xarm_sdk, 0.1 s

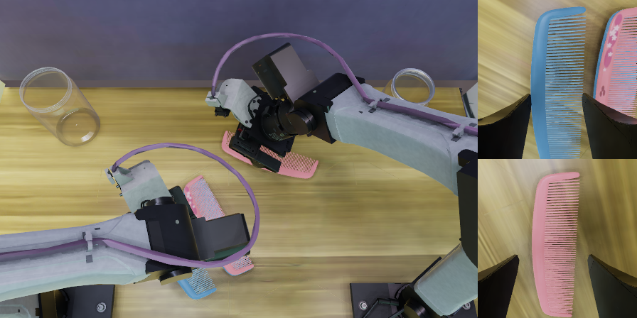R 286 -55 46, 15 46 -87, 94 -33 -1, 73. L 111 107 59, 43 25 -87, 50 -87 0, 54. Camera 2 -1 717, 36 -1 -93, -1 -100 1
right.set_servo_cartesian([286.1, -55.3, 45.5, -179.3, -29.2, 70.3])
right.set_gripper_position(711)
left.set_servo_cartesian([111.0, 106.8, 58.9, -180.0, -29.9, 29.9])
left.set_gripper_position(523)

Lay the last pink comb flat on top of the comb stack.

right.set_servo_cartesian([285.9, -55.2, 45.5, -179.2, -29.2, 70.3])
right.set_gripper_position(710)
left.set_servo_cartesian([112.5, 104.5, 60.0, -180.3, -29.9, 30.1])
left.set_gripper_position(419)
